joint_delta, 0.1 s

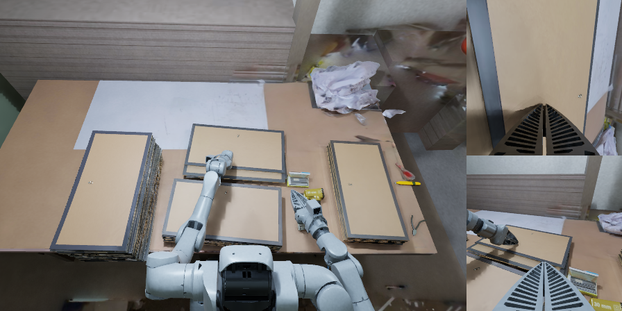R joints -116 -28 38 -160 46 -32 1, 399 -249 279, 87 26 -42, 28 -96 0, 0. L joints 26 -6 15 -70 -97 -4 50, 725 27 68, 65 -23 -72, 73 -7 68, 1. Camera -92 50 1379, 53 -2 -85, 0 -100 3

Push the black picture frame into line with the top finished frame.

L491497498526496501481501
